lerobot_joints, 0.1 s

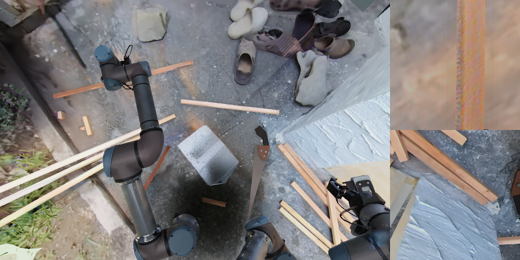R joints 44 -128 110 -95 -71 -41, 371 -283 440, 49 -4 -87, 1 100 -4, 87. L joints 118 -24 33 -102 -91 -89, 718 760 29, 5 3 -100, -88 -47 -6, 23. Camera 276 230 1242, 19 5 -98, 23 -97 0
{"right_j1.pos": 44.5, "right_j2.pos": -127.6, "right_j3.pos": 109.6, "right_j4.pos": -95.0, "right_j5.pos": -71.3, "right_j6.pos": -40.9, "right_grip.pos": 100, "left_j1.pos": 118.5, "left_j2.pos": -24.4, "left_j3.pos": 33.5, "left_j4.pos": -102.3, "left_j5.pos": -90.6, "left_j6.pos": -88.8, "left_grip.pos": 26}

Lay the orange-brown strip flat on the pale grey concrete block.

{"right_j1.pos": 44.5, "right_j2.pos": -127.6, "right_j3.pos": 109.6, "right_j4.pos": -95.0, "right_j5.pos": -71.3, "right_j6.pos": -40.9, "right_grip.pos": 100, "left_j1.pos": 118.5, "left_j2.pos": -25.4, "left_j3.pos": 31.6, "left_j4.pos": -99.9, "left_j5.pos": -90.6, "left_j6.pos": -88.8, "left_grip.pos": 0}
